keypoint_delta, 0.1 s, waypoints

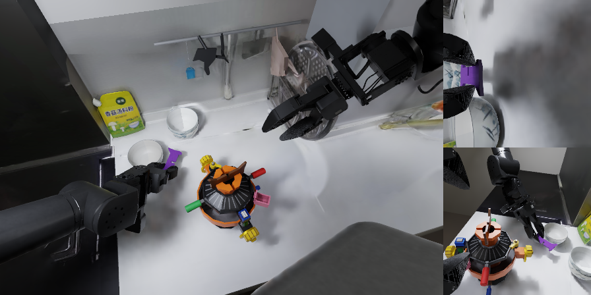R 106 435 324, -74 64 -20, 56 76 34, 92. L -175 705 404, 18 71 68, -97 0 25, 29. Camera 766, 0 83 56, 100 0 0

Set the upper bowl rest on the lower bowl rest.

R500500500523531510476469489 L501495499529499494472500508
